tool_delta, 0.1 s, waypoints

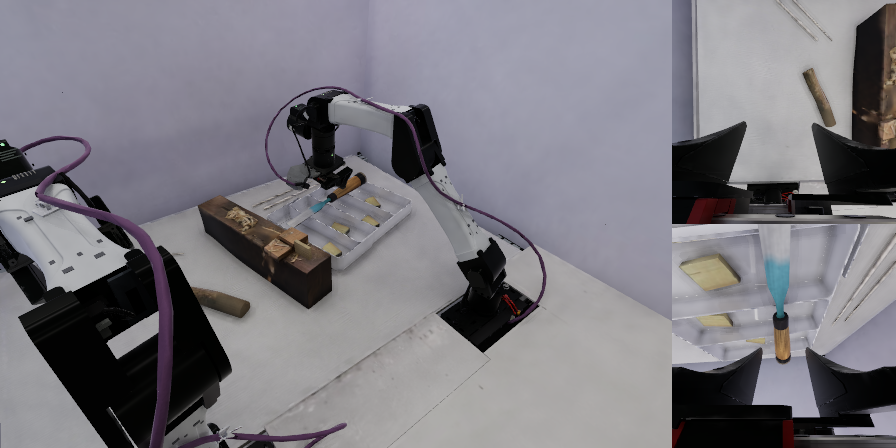R -8 523 903, 0 98 18, -73 -13 67, 62. L -394 418 429, -35 75 56, 74 -15 66, 93. Camera 633, 0 60 80, 100 0 0

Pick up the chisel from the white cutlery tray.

R500503511501500500499
